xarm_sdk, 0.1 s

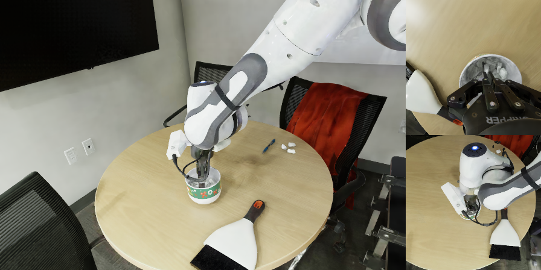R 702 111 62, 7 9 -99, 59 -81 -3, 8. Camera 311 581 587, 53 -69 -48, -82 -57 -10
arm.set_servo_cartesian([701.7, 111.1, 62.5, -178.4, -6.5, 35.9])
arm.set_gripper_position(76)

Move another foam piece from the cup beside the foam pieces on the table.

arm.set_servo_cartesian([688.1, 103.3, 130.5, -179.3, -1.3, 44.4])
arm.set_gripper_position(0)
